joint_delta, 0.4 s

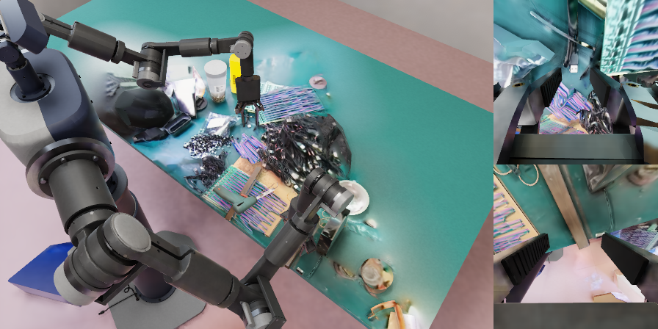R joints -58 63 88 -103 34 135 10, 444 -420 78, -6 0 -100, 1 -100 0, 75. L joints -142 -106 124 -47 -32 93 -105, 600 101 25, -9 -24 -97, 93 -36 0, 45. Camera 98 -744 1125, 29 50 -82, 86 -51 -1

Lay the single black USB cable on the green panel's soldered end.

L500509522498480493493486
